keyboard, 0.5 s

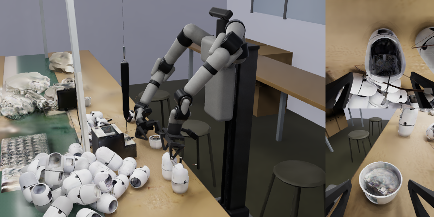R -45 804 1795, 55 28 -79, -82 1 -57, 89. L 25 737 1479, -22 97 -7, 33 0 -94, 89. Camera 857, 0 34 94, 100 0 0

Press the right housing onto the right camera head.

R> a10 r22 w15 q1 j1 L> d3 r23 w2 i1 q1
